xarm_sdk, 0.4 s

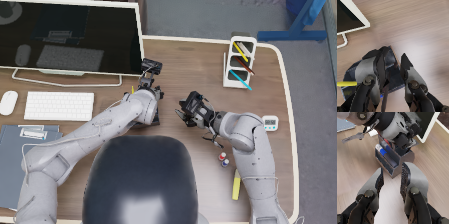R 447 -73 281, 44 82 -37, 88 -47 0, 25. L 560 20 202, 66 -13 -74, -25 -97 -5, 15. Camera 52 -50 1263, 36 1 -93, 3 -100 0
right.set_servo_cartesian([447.2, -72.6, 281.0, 179.6, -68.1, 62.3])
right.set_gripper_position(175)
left.set_servo_cartesian([560.3, 19.9, 201.6, -176.1, -41.9, -17.0])
left.set_gripper_position(108)

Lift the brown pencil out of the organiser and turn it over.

right.set_servo_cartesian([447.2, -72.6, 281.0, 179.6, -68.1, 62.2])
right.set_gripper_position(178)
left.set_servo_cartesian([565.6, 18.2, 227.2, -176.1, -41.8, -16.9])
left.set_gripper_position(111)
